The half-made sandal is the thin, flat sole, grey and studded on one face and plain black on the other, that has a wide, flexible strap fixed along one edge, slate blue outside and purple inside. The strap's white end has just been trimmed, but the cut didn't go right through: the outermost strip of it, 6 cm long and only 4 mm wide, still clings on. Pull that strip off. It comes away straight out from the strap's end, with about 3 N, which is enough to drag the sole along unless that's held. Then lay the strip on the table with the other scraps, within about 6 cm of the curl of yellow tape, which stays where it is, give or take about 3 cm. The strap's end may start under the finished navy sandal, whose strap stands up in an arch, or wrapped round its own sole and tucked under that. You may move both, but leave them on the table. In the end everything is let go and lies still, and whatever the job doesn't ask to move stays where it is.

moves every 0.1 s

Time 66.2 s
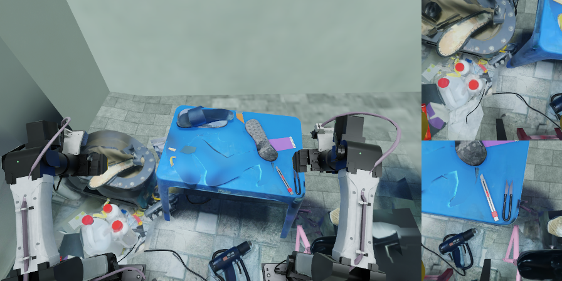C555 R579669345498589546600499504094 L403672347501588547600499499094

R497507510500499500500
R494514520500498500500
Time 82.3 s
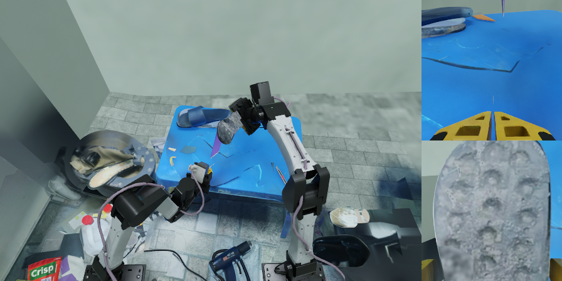C555 R528687406461574554558566451075 L497735378551522583586497449001

R492513506503487482490 L471472519498489510500
R489518512505482475490 L470475519498488512500
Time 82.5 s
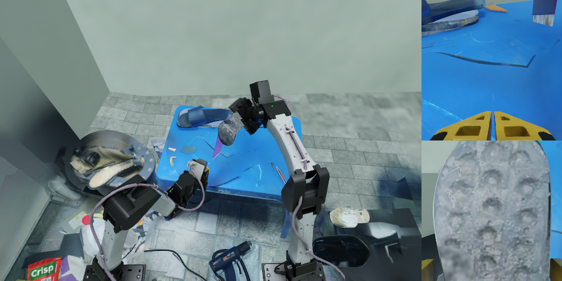C555 R528686406464576554565562456075 L492736379544531584588502453001

R486528517505478471490 L471475520498489512500
R487538518504477468490 L473471522499489511500
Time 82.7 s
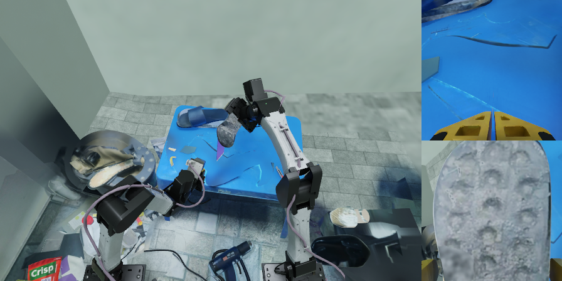C555 R525688408469580552577553465075 L487738379536541584590509457001

R494541519505478468490 L475466525500489510500
R500539518505479470490 L477462527501489510500
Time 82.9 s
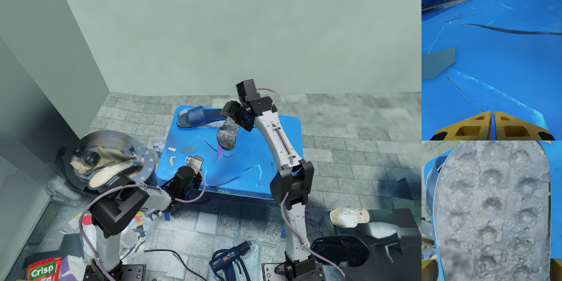C555 R523693410475583551587542475075 L483738381528549583591515460001

R512542517504483475490 L477463527501489510500
R520546518503486479490 L478465526501488511500
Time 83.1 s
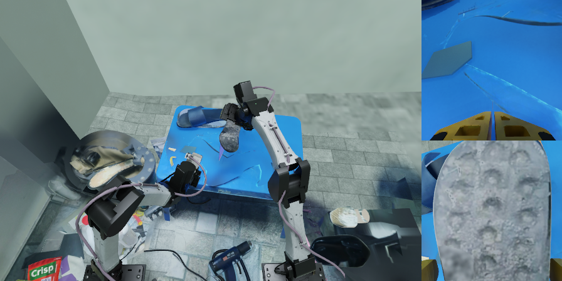C555 R524697413479583552593533484075 L479737383520555581591521464001

R527555516501488482490 L478468525501489510500
R536562512498490482490 L478471524502489509500
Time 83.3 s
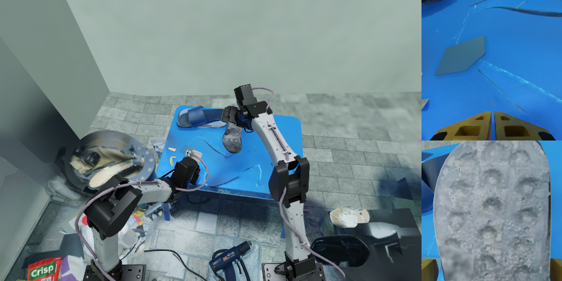C555 R527704415482583553596527491075 L476737384512559580590527466001

R541562510497491483490 L477476524504492505500
R540555511498491484490 L477482523506494501500
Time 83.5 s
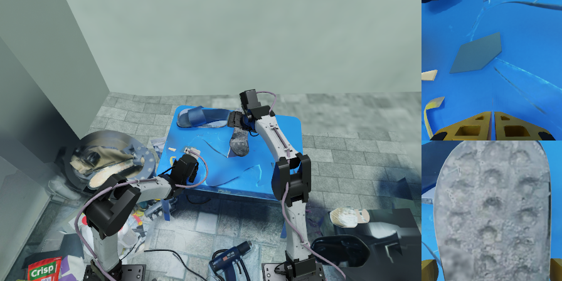C555 R533711418486584553598520494075 L473737386507560580590530470001

R537554511498491484490 L479490520506497499500
R535558511498490484490 L481498516505498499500
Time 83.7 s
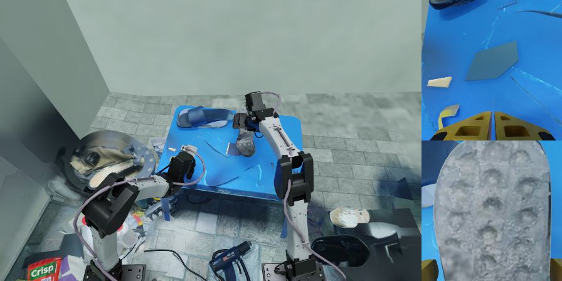C555 R539715420489583555599514498075 L470735390506557582591530473001

R535566509496490484490 L484507507
R536573507494490484490 L487513501
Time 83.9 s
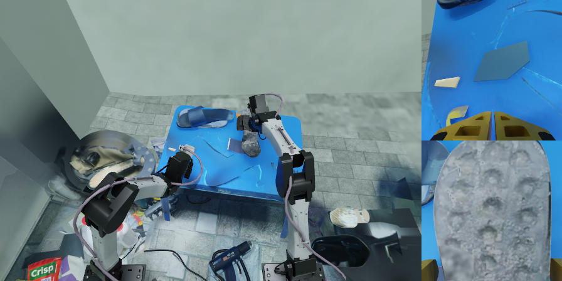C555 R544721422492582556600508503075 L468736390505556583591531474001

R527567502493493487490 L491512499
R518558499494495491490 L493508500
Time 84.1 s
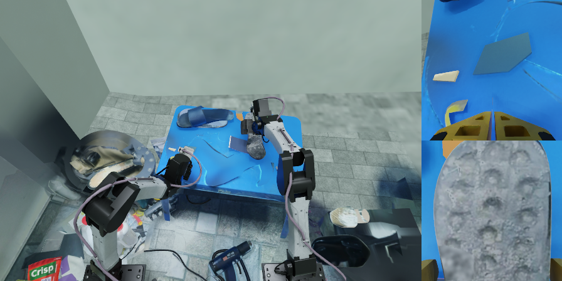C555 R548728424494583555600503506075 L467737389505556583591532474001

R508547496494497494490 L494506500
R504542495494498496490 L493508500
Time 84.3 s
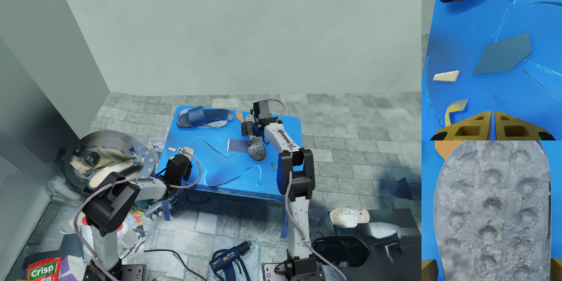C555 R549730424495583556600501507075 L467738389505555583591531474001

R504539495494499496490 L493508500
R504538494494499497490 L493508500
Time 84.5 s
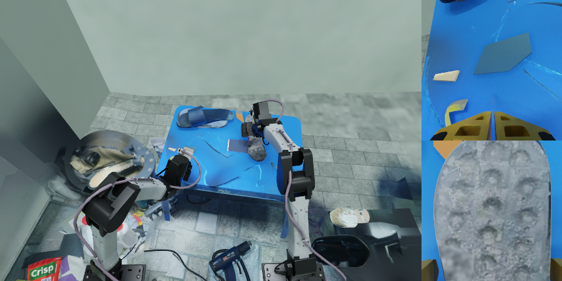C555 R549732424495583556600501508075 L467738389505554584591531474001

R504536494494500497490 L493508500
R504533494494500497490 L493508500
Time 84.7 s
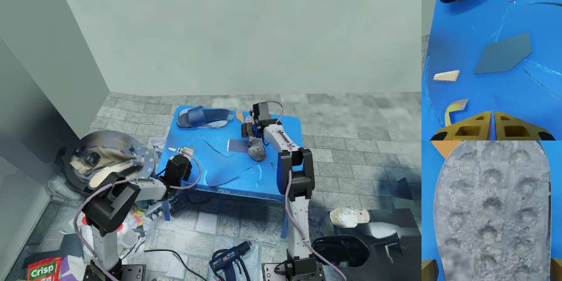C555 R549732424495583556600501508075 L467738389505554584591531474001

R504532494494500497490 L493508500
R504532494494500497490 L493508500
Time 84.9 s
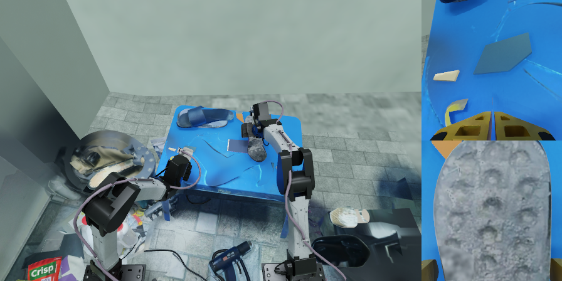C555 R549733424495583556600501508075 L467738389506554584591531474001

R504531494494500497490 L494507500
R503527494494500498490 L494507500
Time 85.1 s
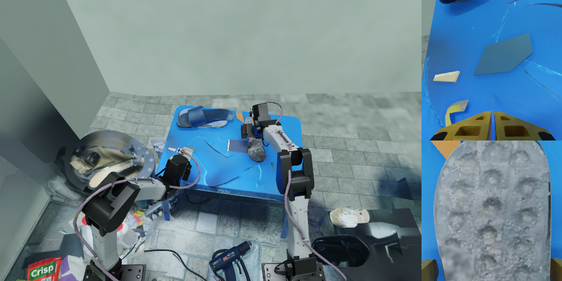C555 R548735424495583555600501509075 L467738389506554584591531474001

R504524494494500497490 L495507499
R503515495496500498490 L495507499
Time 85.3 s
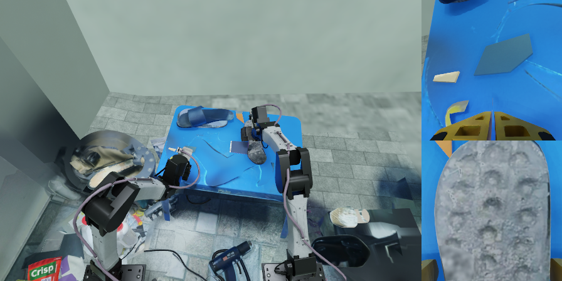C555 R549739423496585553600500509075 L466738390507554584591530473001

R502503498 L496506499
R502503498 L496506498
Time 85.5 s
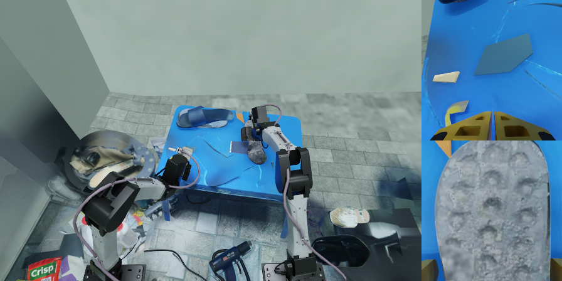C555 R549739423496585552600499509075 L466738390507554584591530473001

R502503498 L496506498
R501502499 L496506498
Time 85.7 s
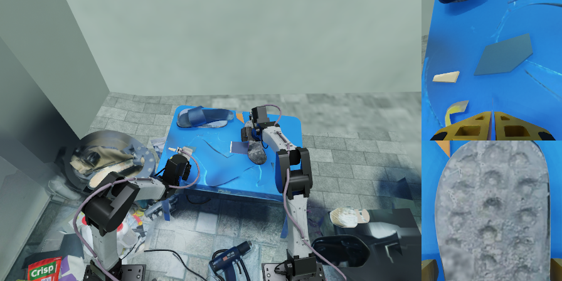C555 R549739423496585552600499509075 L466738390507555584591530473001

R501502499 L496506498
R501502499 L496505499
L496505499
R501502499 L497505499
L497505499
L497505499
L497505499
L497505499
L497505499
L497505499
R501501499500501500520 L496507497
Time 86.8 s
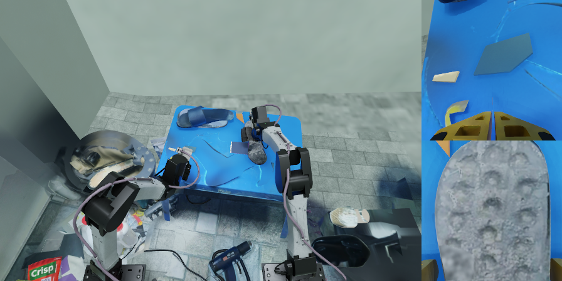C555 R549740423496585552600499509077 L466738390507554584591530473001

R501501499500501500520 L495509495
R500501499500501500515 L494511493
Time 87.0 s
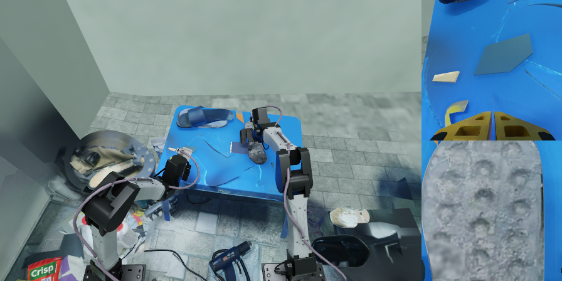C555 R550741422498586550600498508093 L466738390507554584592530473001

R496494503 L493512492
R496491503 L494511493
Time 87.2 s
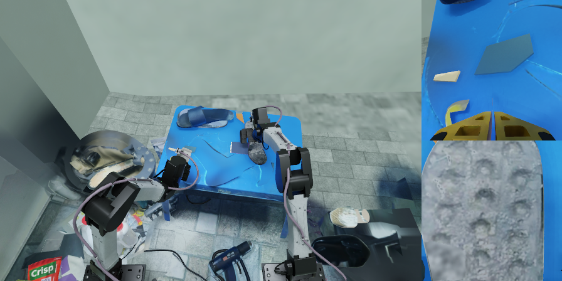C555 R550741422498586550600498508094 L466738389508553585592529473001

R495487503 L494511494497499502500
R496479503 L495510494497499502516
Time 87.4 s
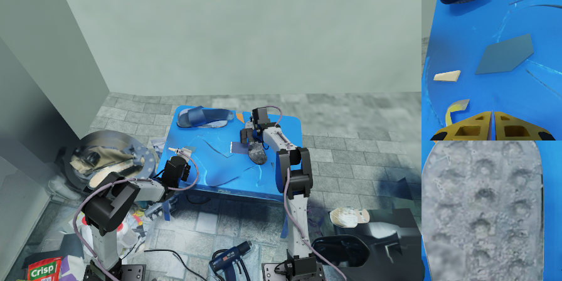C555 R550741422498587550600498508094 L465739389507554584592529473003

R496471504 L495510494497499502516
R496450496503500501500 L498499496499499501515
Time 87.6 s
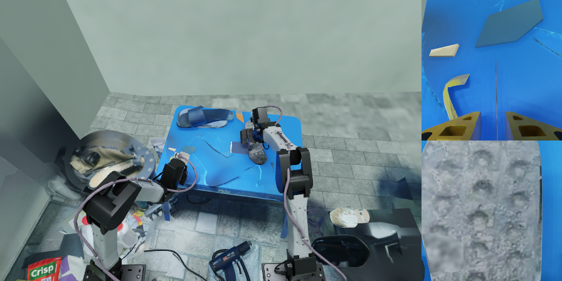C555 R551741420498588547600498508094 L462744387504558581591531473017

R495430489505499502500 L506479501503501499506
R495416488508499502500 L503467496502502497519
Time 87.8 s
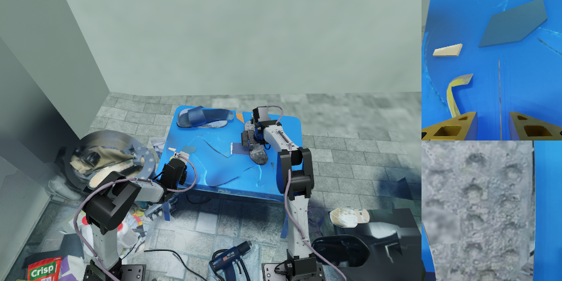C555 R552738415499591541600497508094 L461743386503559581591532474025

R493407492512499503500 L501453493501503494517
R492416497514500503500 L490440488497506487538
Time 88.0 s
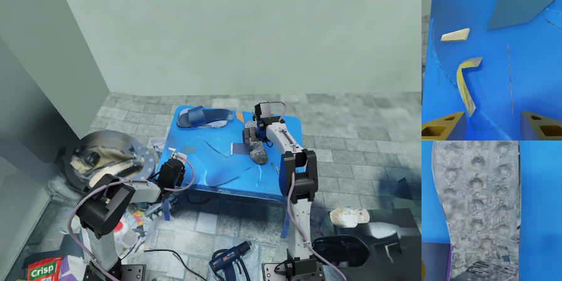C555 R552729413500590543600497508094 L457743382501565576590532471045

R491432499512499504500 L484425490495509479531
R491451501510499503500 L486418495497510475534
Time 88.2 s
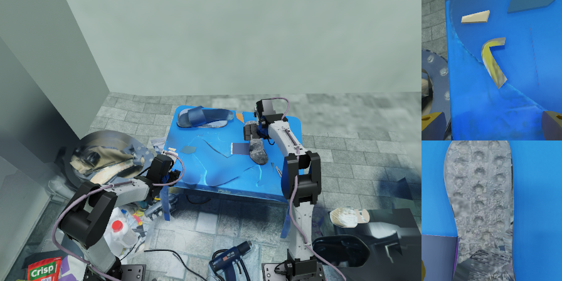C555 R552724412500589545600497508094 L449736379505571570592523470073

R490462502508499503500 L495421497500512474520
R490463504509499503500 L508436499502512478516
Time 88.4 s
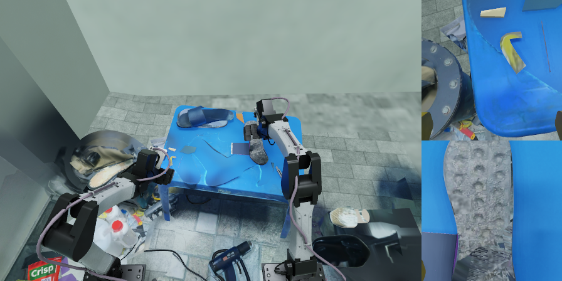C555 R552724412500590544600497508094 L444731376512576564594512467089

R490462505509499503500 L515442505506511482507
R490462505509499504500 L520446511510510486500
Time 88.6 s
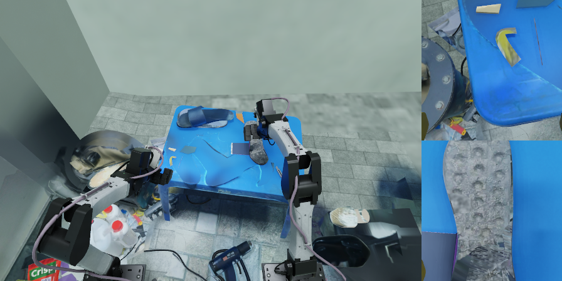C555 R552723412500590544600496508094 L444729375519577561593505465093

R489462505509499504500 L519449513512507490500
R490464505509499504500 L518452513512506492500
